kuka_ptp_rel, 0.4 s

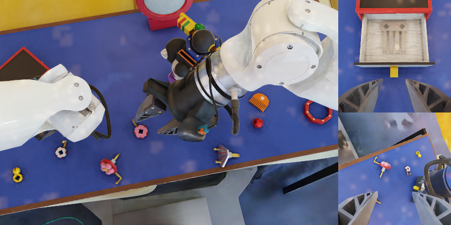R joints -43 -38 35 -126 -2 -8 70, 286 29 413, -5 63 -77, 36 74 57, 43. L joints -5 -40 35 -120 -153 -31 70, 382 226 272, 31 27 -91, 65 -76 0, 29. Camera 78 31 1036, 34 -5 -94, -15 -99 0

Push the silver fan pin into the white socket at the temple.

R: PTP_REL {A1 -1.29, A2 6.08, A3 4.11, A4 -2.00, A5 8.82, A6 11.80, A7 -4.53}
R: GRIP(44.3)
L: PTP_REL {A1 -0.07, A2 -0.04, A3 0.16, A4 0.00, A5 -0.09, A6 -0.10, A7 -0.12}
L: GRIP(30.3)
